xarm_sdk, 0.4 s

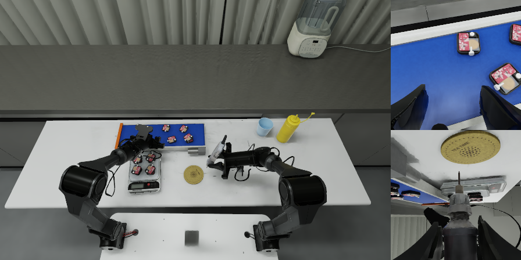R 263 -85 128, 15 85 -51, -98 18 1, 33. L 399 184 95, 70 -20 -68, -27 -96 0, 50. Camera -133 -25 933, 57 1 -82, 1 -100 0
right.set_servo_cartesian([263.1, -85.2, 127.8, 179.4, 59.3, -101.0])
right.set_gripper_position(280)
left.set_servo_cartesian([399.4, 183.6, 94.7, -179.8, -46.9, -15.9])
left.set_gripper_position(431)

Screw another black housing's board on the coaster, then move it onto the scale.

right.set_servo_cartesian([263.0, -85.2, 127.7, 179.5, 59.3, -100.8])
right.set_gripper_position(69)
left.set_servo_cartesian([450.1, 159.2, 108.7, -177.7, -46.2, -14.9])
left.set_gripper_position(442)
